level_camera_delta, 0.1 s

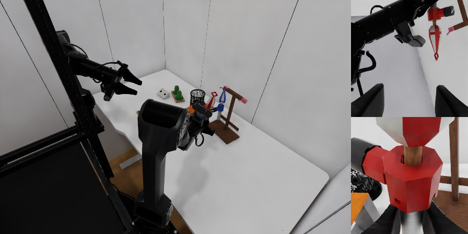R 130 537 601, 49 25 83, 82 20 -54, 18. L -142 370 577, 93 34 -17, 27 -29 92, 41. Camera 696, 0 67 75, 100 0 0

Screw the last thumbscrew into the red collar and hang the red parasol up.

R535520494490519497482 L500500500500500500499
